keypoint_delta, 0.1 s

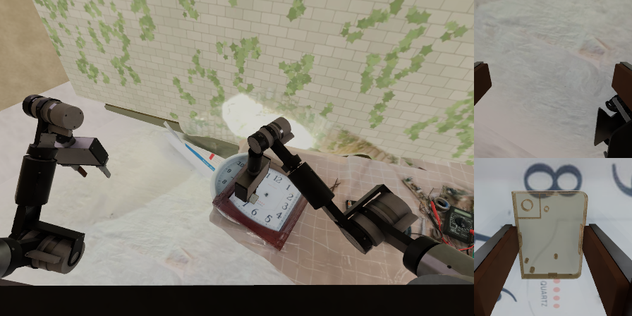R 55 750 387, 0 100 -1, 58 1 82, 37. L -478 655 417, -2 100 -1, 100 2 -3, 74. Base. Camera 807, 1 80 60, 100 -1 0

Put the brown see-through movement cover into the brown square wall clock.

R500500500503500504497500496 L500500500
